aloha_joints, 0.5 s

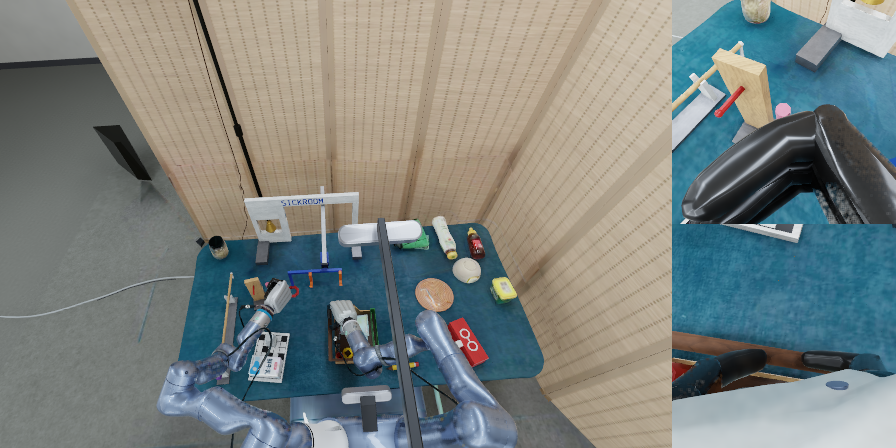R joints 82 -114 30 -86 -1 77 -51, 388 97 90, -8 57 -82, 99 14 0, 26, tips -6 96 115, -23 116 143, -25 79 89, -39 79 74, -58 82 68. L joints -32 -72 -18 -83 91 45 75, 503 309 162, 58 42 -70, 58 -81 0, 25, tips 3 96 120, 24 117 143, 24 77 86, 39 75 74, 56 75 66. Camera -57 62 1249, 62 -1 -79, -5 -100 -3
[-0.560, -1.263, -0.315, -1.451, 1.583, 0.790, 1.303, 0.25, 0.003, 0.096, 0.120, 0.024, 0.117, 0.143, 0.024, 0.077, 0.086, 0.039, 0.075, 0.074, 0.056, 0.075, 0.066, 1.436, -1.981, 0.523, -1.509, -0.023, 1.338, -0.890, 0.26, -0.006, 0.096, 0.115, -0.023, 0.116, 0.143, -0.025, 0.079, 0.089, -0.039, 0.079, 0.074, -0.058, 0.082, 0.068]

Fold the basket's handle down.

[-0.560, -1.263, -0.315, -1.451, 1.583, 0.790, 1.303, 0.32, 0.003, 0.096, 0.120, 0.024, 0.116, 0.143, 0.024, 0.077, 0.086, 0.039, 0.075, 0.074, 0.056, 0.075, 0.066, 1.416, -1.886, 0.550, -1.661, 0.019, 1.400, -0.917, 0.57, -0.007, 0.093, 0.120, -0.023, 0.123, 0.145, -0.025, 0.079, 0.089, -0.039, 0.079, 0.074, -0.058, 0.082, 0.068]
